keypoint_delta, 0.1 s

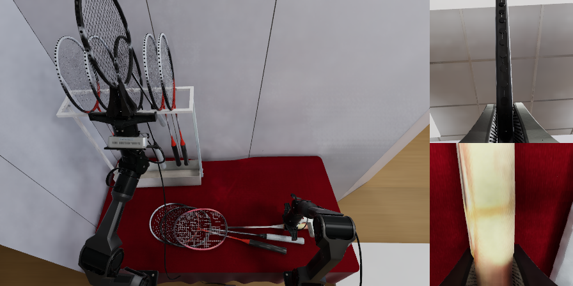R 319 1096 359, -3 100 1, 1 1 -100, 20. L -233 333 426, 3 -95 31, 100 3 -1, 10. Camera 1124, -1 78 62, 100 2 0

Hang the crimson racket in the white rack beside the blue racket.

R507462502486500481486500521 L501545532479507524499509523
